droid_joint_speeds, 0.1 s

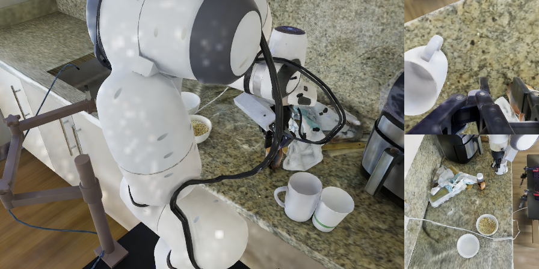R joints 0 -13 7 -149 1 136 26, 421 53 171, -1 0 -100, 34 94 -1, 31. Camera -265 -279 816, 59 51 -63, 65 -76 0

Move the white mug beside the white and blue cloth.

[-0.15, -0.06, -0.13, -0.01, -0.04, -0.04, -0.24, 0.66]
